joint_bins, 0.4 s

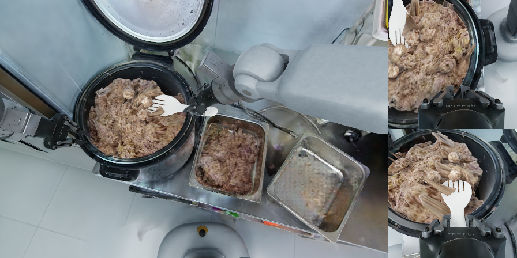R joints -108 -77 69 97 122 -24 -18, 507 64 303, 24 50 -83, 90 -43 0, 31. L joints 73 30 -28 -102 -40 -9 67, 416 357 294, 15 -31 -94, -93 27 -24, 16. Camera 180 52 876, 40 -1 -91, -4 -100 0

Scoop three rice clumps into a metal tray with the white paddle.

123 130 132 129 127 132 134 0 128 128 128 128 128 128 128 40
